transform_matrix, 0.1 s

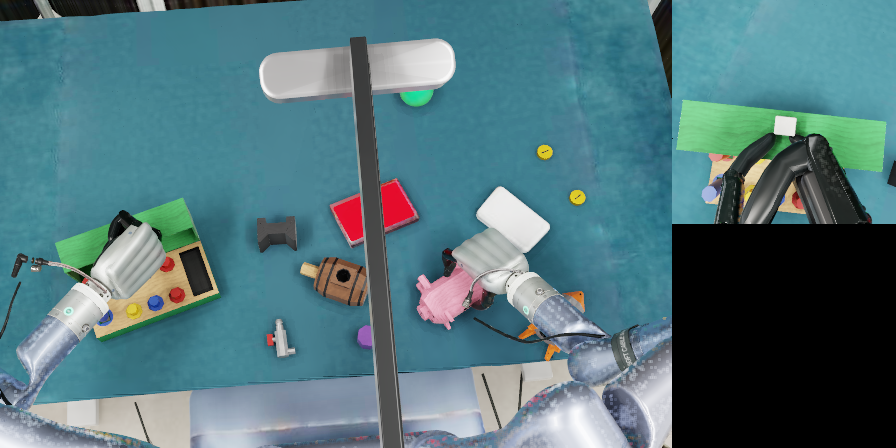R 300 -210 42, -17 33 -93, 88 48 1, 60, tips -13 85 131, -24 134 147, -24 78 85, -39 80 71, -56 81 63. L 405 309 135, 48 18 -86, 38 -92 2, 12, tips 28 96 115, 53 111 138, 40 78 77, 54 79 64, 69 81 54. Camera -60 29 1331, 35 -3 -94, -9 -100 0
right matrix: -0.446 0.879 -0.170 0.300 0.813 0.477 0.334 -0.210 0.375 0.010 -0.927 0.042; gripper: 0.060; thumb: -0.013 0.085 0.131; index: -0.024 0.134 0.147; middle: -0.024 0.078 0.085; ring: -0.039 0.080 0.071; little: -0.056 0.081 0.063
left matrix: 0.791 0.381 0.479 0.405 0.335 -0.925 0.182 0.309 0.512 0.016 -0.859 0.135; gripper: 0.012; thumb: 0.028 0.096 0.115; index: 0.053 0.111 0.138; middle: 0.040 0.078 0.077; ring: 0.054 0.079 0.064; little: 0.069 0.081 0.054

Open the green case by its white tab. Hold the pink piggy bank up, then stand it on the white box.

right matrix: -0.442 0.879 -0.178 0.297 0.813 0.477 0.334 -0.210 0.378 0.003 -0.926 0.039; gripper: 0.014
left matrix: 0.808 0.381 0.449 0.435 0.335 -0.925 0.182 0.319 0.485 0.003 -0.875 0.131; gripper: 0.009; thumb: 0.029 0.096 0.116
